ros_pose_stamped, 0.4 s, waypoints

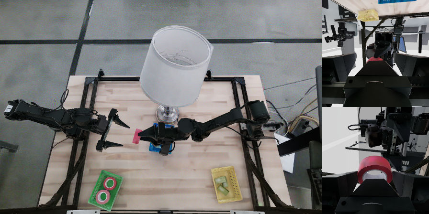R -81 100 283, -11 98 15, 5 15 -99, 58. L -66 178 234, -25 -94 -22, 97 -26 0, 78. Camera -311 9 1052, 42 1 -91, 1 -100 -1
right_pose: {position: {x: -0.0812, y: 0.1004, z: 0.2830}, orientation: {x: -0.650, y: -0.060, z: 0.017, w: 0.757}}
right_gripper: {position: 0.0583}
left_pose: {position: {x: -0.0657, y: 0.1784, z: 0.2344}, orientation: {x: 0.620, y: 0.475, z: -0.494, w: 0.382}}
left_gripper: {position: 0.0781}

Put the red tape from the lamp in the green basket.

right_pose: {position: {x: -0.0812, y: 0.1005, z: 0.2828}, orientation: {x: -0.650, y: -0.060, z: 0.017, w: 0.757}}
right_gripper: {position: 0.0174}
left_pose: {position: {x: -0.0704, y: 0.1638, z: 0.2529}, orientation: {x: 0.619, y: 0.478, z: -0.495, w: 0.379}}
left_gripper: {position: 0.0785}
